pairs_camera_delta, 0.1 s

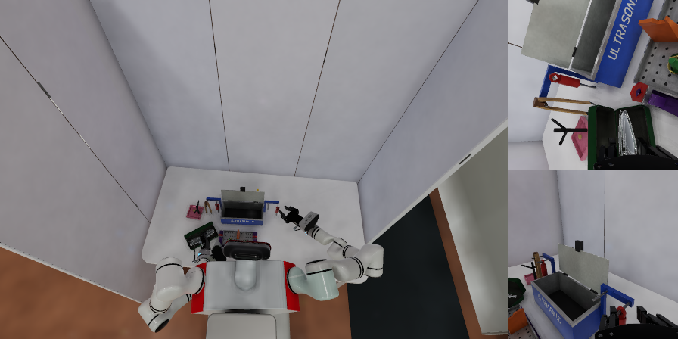R 150 207 1404, -64 -40 65, 73 -56 38, 31. L -249 345 1436, -10 -36 93, 30 88 38, 33. Camera 1447, 1 -54 -84

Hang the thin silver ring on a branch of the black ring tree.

R: position x=+0 y=+0 z=+0 rotation rx=+0.0 ry=+0.1 rz=+0.0 grip=+1 | L: position x=+9 y=+6 z=-22 rotation rx=+0.0 ry=+0.0 rz=+0.1 grip=-1
